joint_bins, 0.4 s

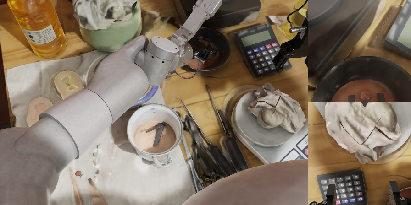R joints 130 55 -137 -90 7 -63 71, 404 -326 198, -6 0 -100, 4 100 0, 59. L joints -72 -3 96 -50 -81 22 2, 581 -201 69, 48 -62 -62, -79 -61 0, 23. Camera 102 55 810, 42 -11 -90, -25 -97 0

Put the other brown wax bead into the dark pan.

128 128 128 128 128 128 128 215 112 184 112 45 124 180 141 85
